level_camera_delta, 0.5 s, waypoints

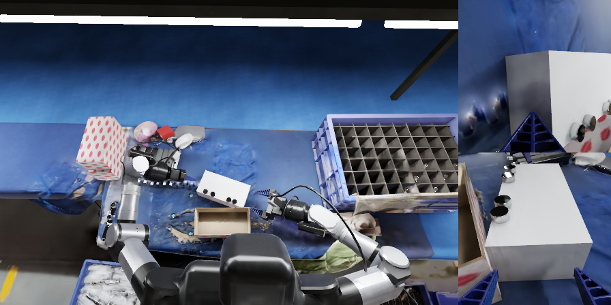R 103 1063 277, -88 34 34, 36 0 93, 73. L -169 1057 373, 76 64 8, 63 -72 -27, 0. Camera 1132, -1 90 44, 100 1 0

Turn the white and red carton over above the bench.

R497499501500500500498 L502501501499500500500
